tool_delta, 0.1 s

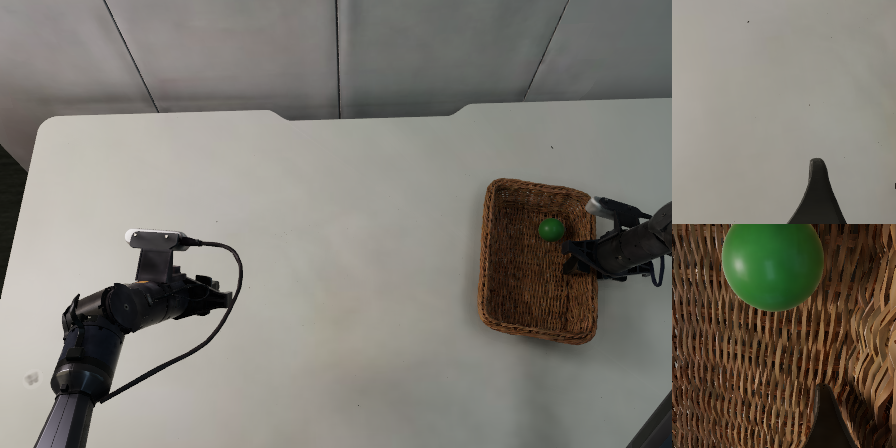R 427 1000 371, -28 96 6, 94 29 -15, 42. L -215 834 285, 23 86 45, 97 -18 -15, 42. Camera 1036, -1 91 42, 100 1 0

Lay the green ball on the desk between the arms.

R500499490500500500531 L500500500500500500501
